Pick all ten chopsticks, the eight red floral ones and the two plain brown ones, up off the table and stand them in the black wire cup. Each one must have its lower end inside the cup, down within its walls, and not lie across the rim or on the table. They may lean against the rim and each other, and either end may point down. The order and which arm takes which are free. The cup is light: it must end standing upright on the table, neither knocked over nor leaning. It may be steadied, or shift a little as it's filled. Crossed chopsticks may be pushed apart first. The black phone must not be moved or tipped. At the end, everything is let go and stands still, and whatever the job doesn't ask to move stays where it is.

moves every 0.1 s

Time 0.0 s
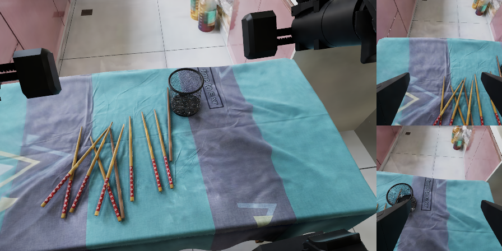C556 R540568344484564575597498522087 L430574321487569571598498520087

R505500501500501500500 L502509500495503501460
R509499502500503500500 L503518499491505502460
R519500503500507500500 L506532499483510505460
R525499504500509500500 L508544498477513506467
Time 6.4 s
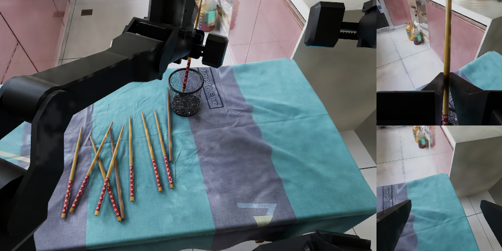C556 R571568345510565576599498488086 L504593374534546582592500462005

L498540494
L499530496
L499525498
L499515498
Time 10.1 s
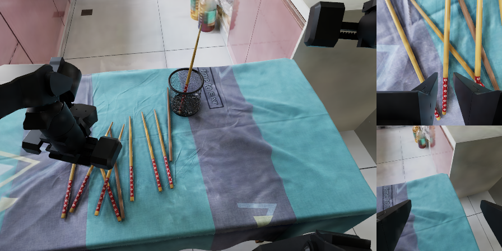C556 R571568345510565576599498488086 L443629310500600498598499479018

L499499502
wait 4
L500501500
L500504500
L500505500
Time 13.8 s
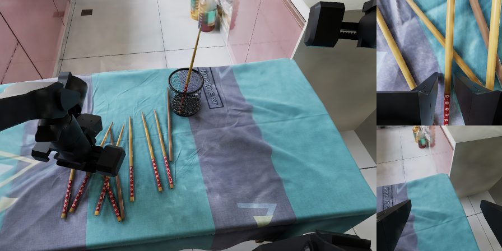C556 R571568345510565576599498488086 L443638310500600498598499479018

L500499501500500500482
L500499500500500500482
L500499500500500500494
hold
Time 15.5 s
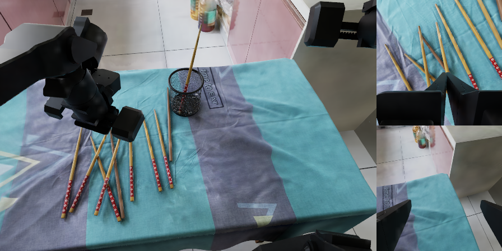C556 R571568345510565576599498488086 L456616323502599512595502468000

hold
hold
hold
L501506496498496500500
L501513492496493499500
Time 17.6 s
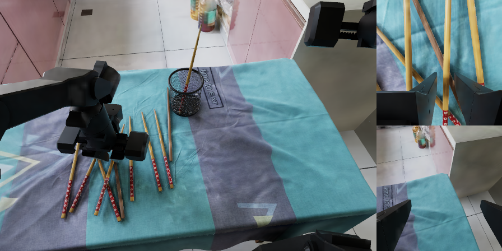C556 R571568345510565576599498488086 L456636316500600498600500490020

L500500499500500500480
L500499500500500500480
L500500500500500500493
hold
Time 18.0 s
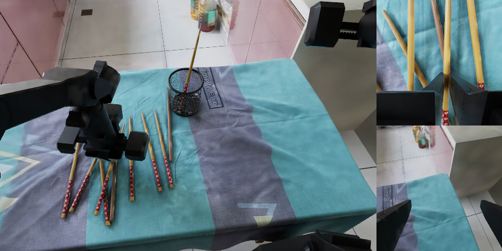C556 R571568345510565576599498488086 L456636316500600498600500490005

hold
hold
L501491500
L502480502501500500496
L511466514508503499496
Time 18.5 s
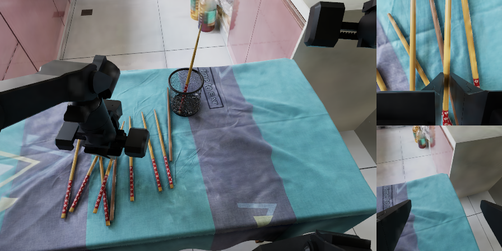C556 R571568345510565576599498488086 L456633316500600498600500490005

L517457523514505498496
L525451532520507497496
L529451535521507496496
L532451538523507496496
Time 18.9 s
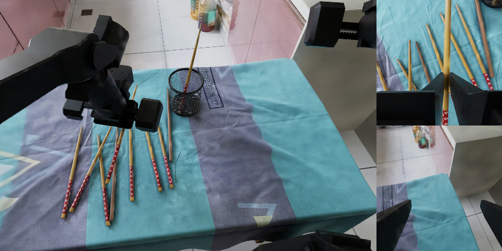C556 R571568345510565576599498488086 L467613329506597525598499481005

L532452540524507495496
L533454541524506495496
L533456541523506494496
L535458542523506494496
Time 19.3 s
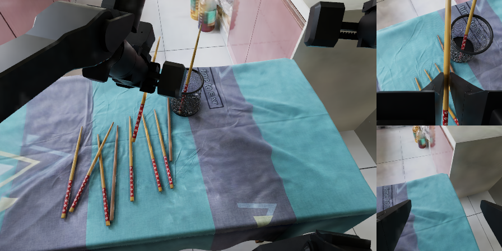C556 R571568345510565576599498488086 L480597346516583553596499472005

L534460543523505493496
L536462544524505493496
L537463545524505492496
L535475542521504493496
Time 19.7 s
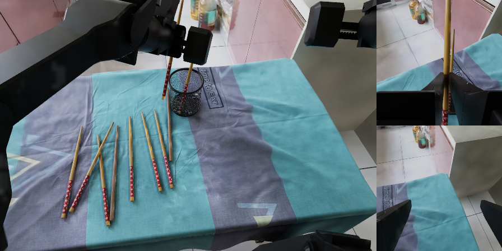C556 R571568345510565576599498488086 L495584364528560575594500465005

L532483538518503494496
L522491528512502496496
L515496519506502498496
L506498509
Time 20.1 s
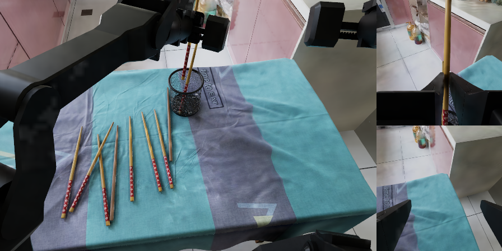C556 R571568345510565576599498488086 L503582374533548581593500463005

L502498503
hold
L501497500
hold
L500498500
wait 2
L499508499
L499516498
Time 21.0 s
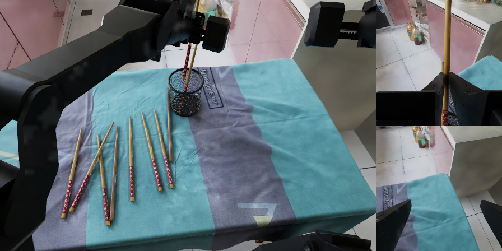C556 R571568345510565576599498488086 L504583375533547582593500462005

L499531496
L498538495
L498540495
L499539494
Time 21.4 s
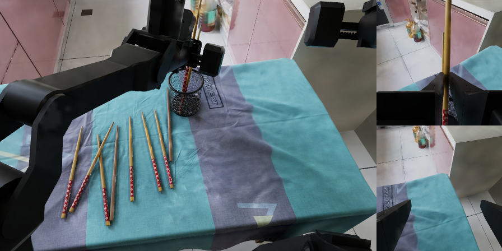C556 R571568345510565576599498488086 L503598372533547582593500462005

L499529496
L499522497
L500512498
L500509499
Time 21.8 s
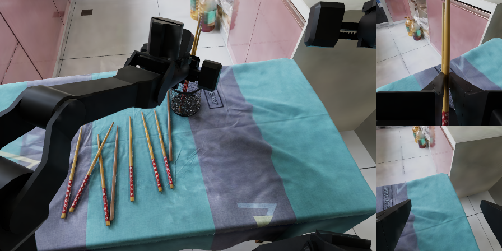C556 R571568345510565576599498488086 L502606371533547582593500462005

L499504500500500500515
L500502499500500500515
L500501499500500500514
hold
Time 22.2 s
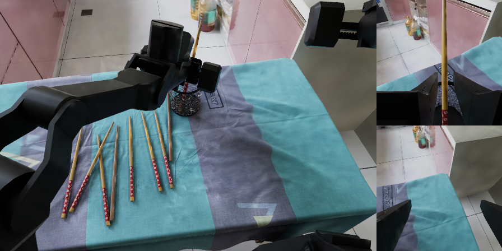C556 R571568345510565576599498488086 L502607371533547582593500462018

hold
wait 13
L496497494496498499500
L493495487492498499500
L486500476482495499500
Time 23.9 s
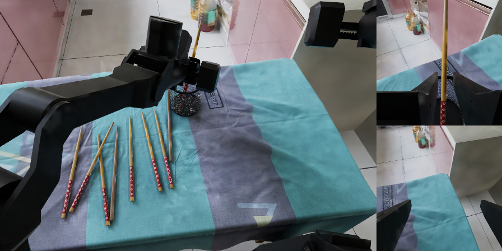C556 R571568345510565576599498488086 L500605367532554578593497464018

L481504468475492499500
L478515462470489499500
L477522461468487499500
L478528461468485500531
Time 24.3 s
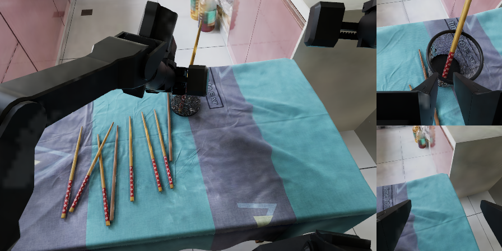C556 R571568345510565576599498488086 L491610352521581555598486484025

L478530461468484501531
L478533463468484503517
L479535463468483504500
L483533469473484505500
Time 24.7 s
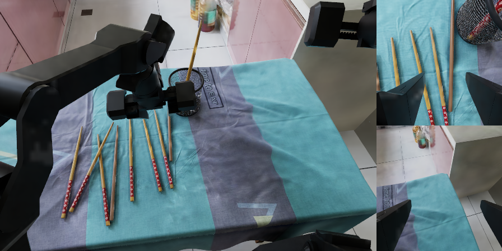C556 R571568345510565576599498488086 L482622337507598519599491513049

L485531474476485505500
L491523485484490504500
L495516493489494503500
L499507499496498501500
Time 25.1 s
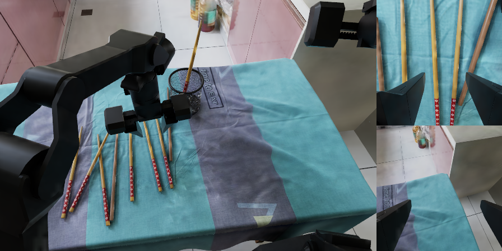C556 R571568345510565576599498488086 L479630331500600500596500526049

L500502499
hold
hold
hold
L501507499
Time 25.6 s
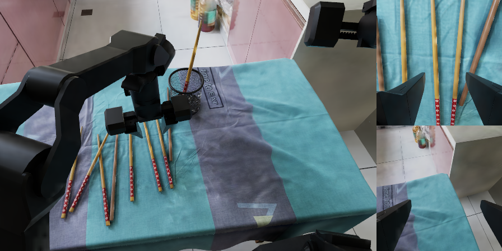C556 R571568345510565576599498488086 L479631331500600498596501527049

L502513499
L502516499
L501516499
L500512500
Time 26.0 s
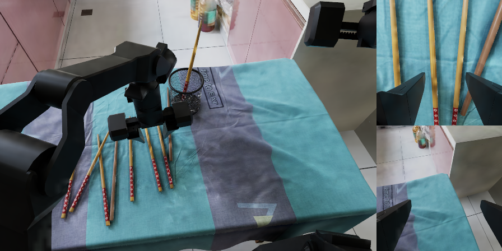C556 R571568345511565576599498488086 L479636331500600499596500527049

L500508500
L500504499
L500502500
L500501500499500500460
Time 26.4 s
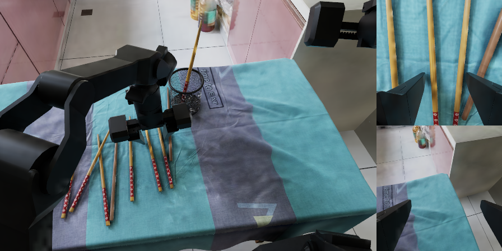C556 R571568345511565576599498488086 L479638331500600499596501527042

L500501500499500500460
L500501500500500500466
L500501500500500500487
L500501500500500501490
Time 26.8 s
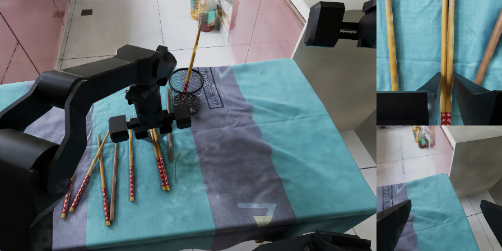C556 R571568345511565576599498488086 L479638331500600498596500527011

L501500500500500500490
L500501500500500500490
L501490501
L500479502501500500490
L505462510509505497490
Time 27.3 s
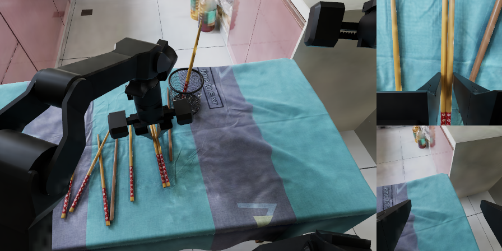C556 R571568345511565576599498488086 L480633332500600500597500526011

L509452517515509496490
L515445525521513495490
L516443530524514495490
L518443533527515496490
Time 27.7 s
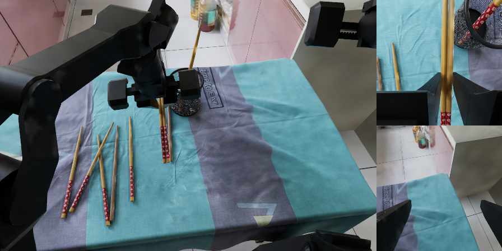C556 R571568345510565576599498488086 L486612342510596527599487507011

L518445533528515497490
L519447534529514498490
L519448535529513499490
L520452537530513500490
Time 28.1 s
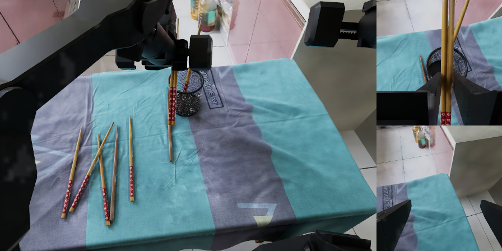C556 R571568345510565576599498488086 L494592357523578559597486481011

L521453538532512500490
L520463536530510501490
L518474533526508502490
L514487525517505502490
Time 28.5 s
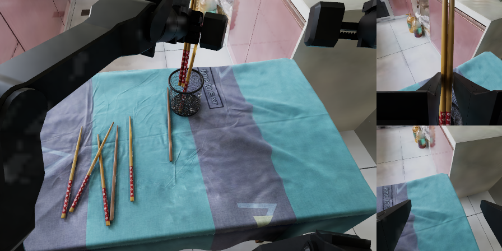C556 R571568345510565576599498488086 L502580372532551580593497464011

L511496518510503501490
L505499509504501500490
L502499503
hold
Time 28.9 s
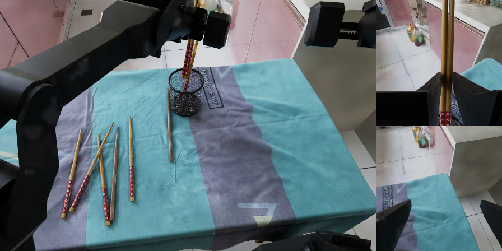C556 R571568345510565576599498488086 L504580375533547582593500463011

hold
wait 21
L499509499
L499517498
L498530496
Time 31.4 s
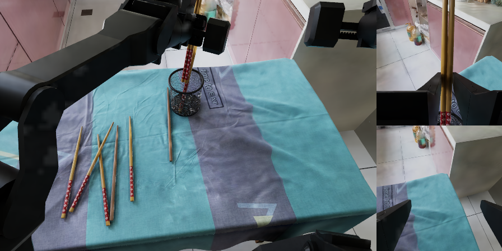C556 R571568345510565576599498488086 L504585374533547582593500463011

L498538495
L497540495
L498538494
L499530496
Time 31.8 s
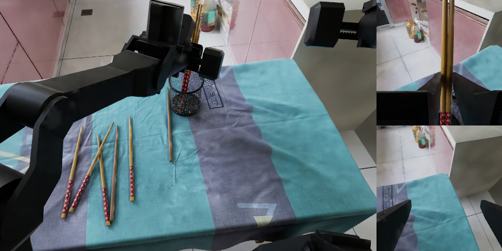C556 R571568345510565576599498488086 L503599372533546582593500463011

L499524497
L499514499
L500508499
L500503499501500500517
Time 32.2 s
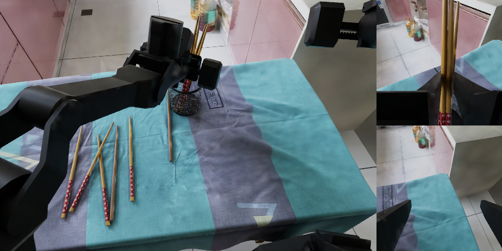C556 R571568345510565576599498488086 L502604371533546582593500463011

L499502500500500500517
L499501500500500500516
hold
hold
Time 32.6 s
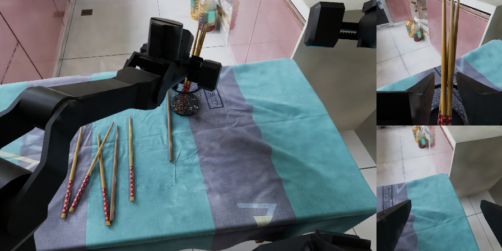C556 R571568345510565576599498488086 L502605371533546582593500463026

hold
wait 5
L493498493498500502500
L486495485496499503500
L472497472490498506500
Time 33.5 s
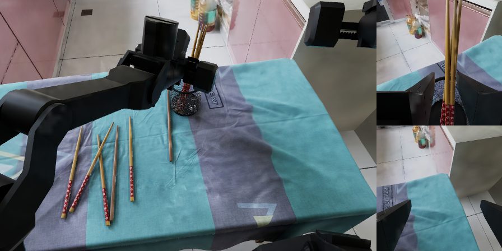C556 R571568345511565576599498488086 L498604367531551580593501463026

L462500461485497509500
L454508453480497511500
L451515450478497512500
L450520449477496511491
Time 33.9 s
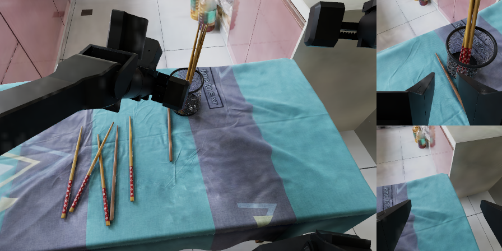C556 R571568345511565576599498488086 L479607348519574564594505466023

L451523450477496510491
L452526451476495509500
L453527452475495508505
L454528452474494506500
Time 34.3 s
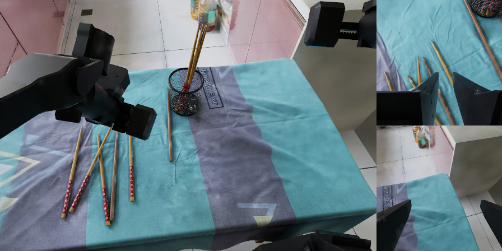C556 R571568345511565576599498488086 L460616328506593536595506470016

L454530452474494505500
L459529458476494503500
L466528464478494502500
L479521478484496501500
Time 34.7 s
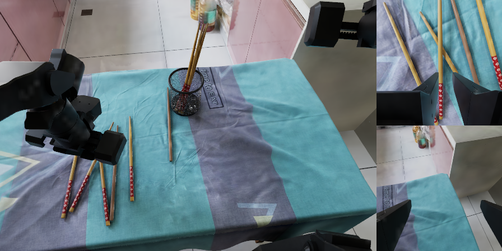C556 R571568345511565576599498488086 L445626312500600505597501477016

L489516488489499500500
L497508497495500500500
L499503499
hold
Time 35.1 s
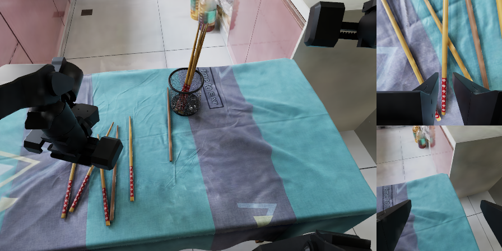C556 R571568345511565576599498488086 L444629310500600498597499477016

hold
hold
L499507502
L498514502
L499518500
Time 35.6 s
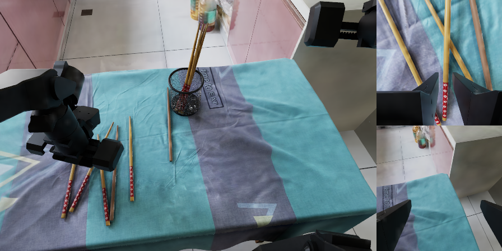C556 R571568345511565576599498488086 L443633310500600498597499478016

L500518501
L500513500
L500508500
L500503500
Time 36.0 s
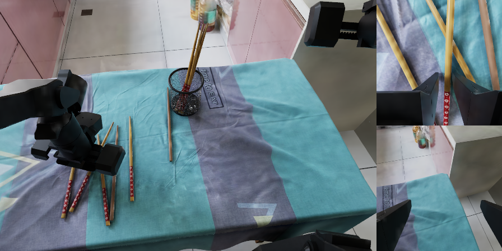C556 R571568345511565576599498488086 L443637310500600498597499478016

hold
L500500500500500499484
L500501500500500499484
L500500500500500500495
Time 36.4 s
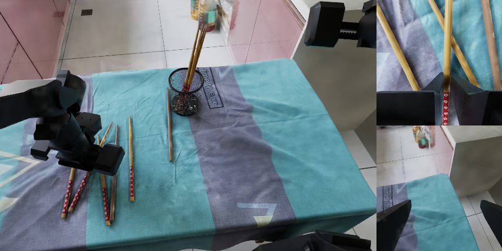C556 R571568345511565576599498488086 L443637310500600498598499478005

hold
hold
L501490501
L503480502500501500496
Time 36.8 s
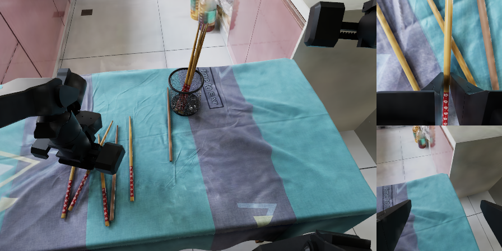C556 R571568345511565576599498488086 L443636311500600498597499478005

L514465513503505500496
L524457523507507500496
L533451534513508499496
L536451537517507499496
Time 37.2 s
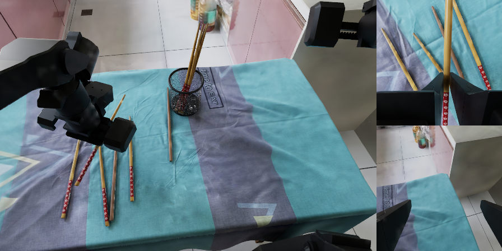C556 R571568345511565576599498488086 L453619321501600510595502469005

L540453541520506497496
L541455542521505496496
L542457543522504494496
L542458543523503493496
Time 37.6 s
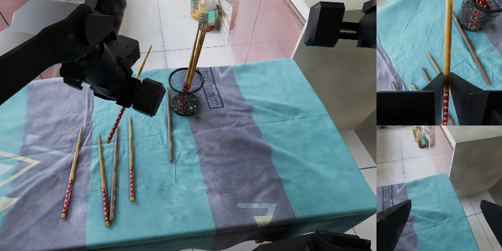C556 R571568345511565576599498488086 L470602338509592538593506463005

L543463545523503491496
L544465546524502490496
L546471546524502488496
L546474548525502487496
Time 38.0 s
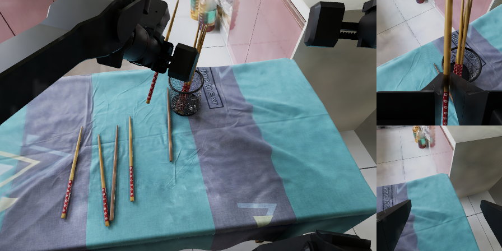C556 R571568345511565576599498488086 L488590357523572565593505463005

L542485543522502488496
L537492539520501488496
L527497526514501491496
L517498517509500494496
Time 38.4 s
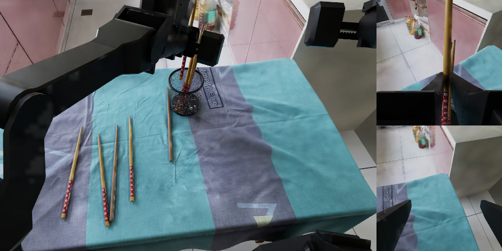C556 R571568345511565576599498488086 L502588371533551580592501462005

L507498507504500497496
L502500502
hold
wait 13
L499507500
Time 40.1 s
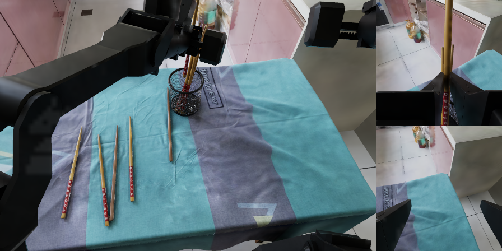C556 R571568345510565576599498488086 L503588372533548581592500462005

L500515498
L498528497
L497538495
L497539495
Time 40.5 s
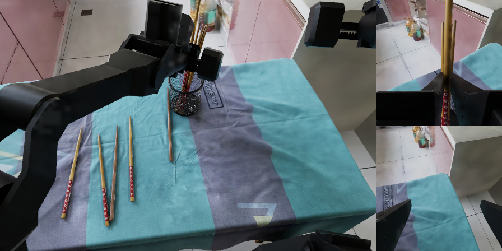C556 R571568345510565576599498488086 L502599370533548581592500462005

L498537495
L499528496
L499521497
L499513498
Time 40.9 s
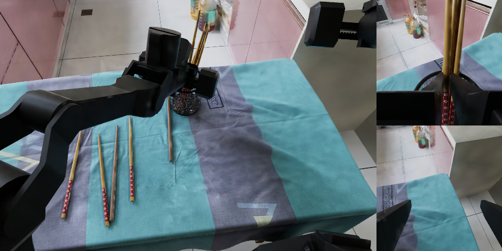C556 R571568345510565576599498488086 L501610368533548581593500462005

L499508499
L499504500500500500515
L499503500499500500515
L499501500500500500514
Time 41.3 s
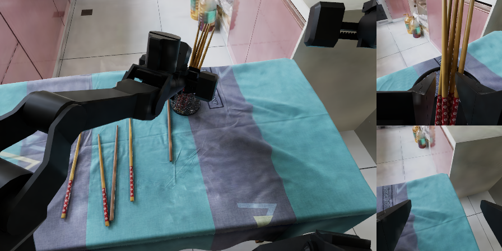C556 R571568345510565576599498488086 L501611368533548581592500462023

hold
hold
hold
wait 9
L495495493500499500500
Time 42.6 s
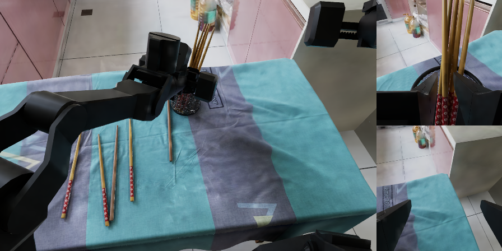C556 R571568345511565576599498488086 L501611367533548581592500462019

L489492486499498501500
L476491471494496501500
L467493459490495501500
L459501449483493502500
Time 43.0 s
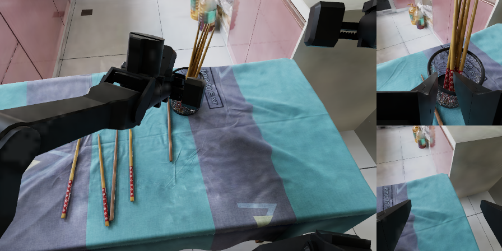C556 R571568345511565576599498488086 L490608355528557577594498467019

L456504446479491502500
L455511445476489502532
L456517446475488502532
L458522448473487502518
